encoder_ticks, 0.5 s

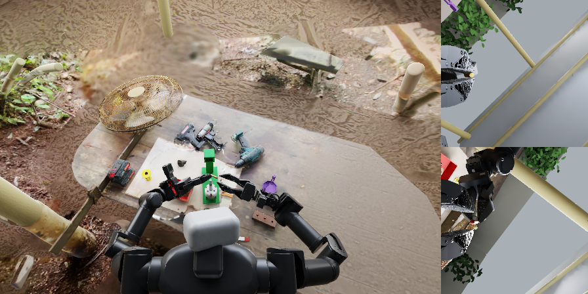R joints -17 -54 39 -107 -19 -34 20, 421 -38 263, 34 93 15, 72 -36 59, 25. L joints -21 30 -25 -88 82 32 -61, 438 9 261, 9 -85 51, -70 31 64, 7. Camera -123 -17 1357, 55 -2 -83, 0 -100 2
1850,1432,2490,834,1831,1657,2278,25,1807,2387,1759,1045,2986,2414,1351,7

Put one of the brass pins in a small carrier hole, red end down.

1857,1422,2486,839,1825,1646,2280,25,1807,2387,1759,1045,2986,2413,1350,0
